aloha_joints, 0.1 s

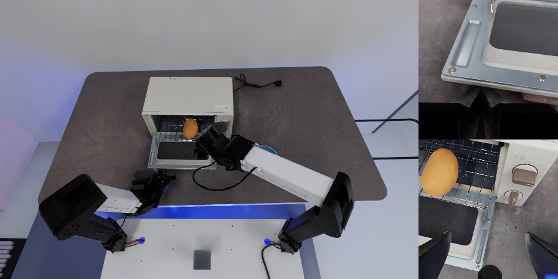R joints 53 86 73 -41 30 32, 306 -54 185, 68 9 -73, 17 -99 3, 77. L joints -43 88 14 31 -42 -32, 280 199 16, 85 12 -51, 14 -99 -1, 0. Camera -108 -38 865, 54 1 -84, 0 -100 -2
[-0.746, 1.530, 0.238, 0.537, -0.728, -0.555, 0.00, 0.918, 1.500, 1.267, -0.707, 0.519, 0.554, 0.88]

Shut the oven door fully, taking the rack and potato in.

[-0.746, 1.530, 0.238, 0.537, -0.728, -0.555, 0.00, 0.905, 1.455, 1.235, -0.693, 0.488, 0.526, 0.89]
